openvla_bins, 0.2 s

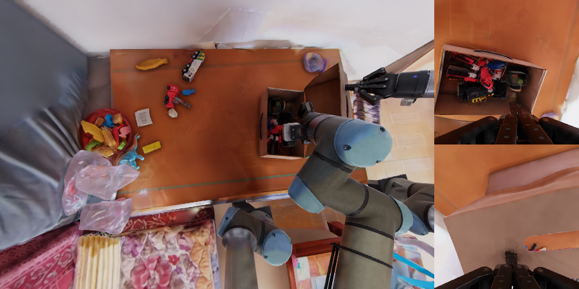R 464 -200 604, -72 -17 67, -36 92 -16, 0. L 273 -82 581, 10 -28 96, -16 -95 -26, 0. Camera 849, 10 -13 -99

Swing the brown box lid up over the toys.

120 127 126 128 128 130 0 128 121 135 128 128 128 1
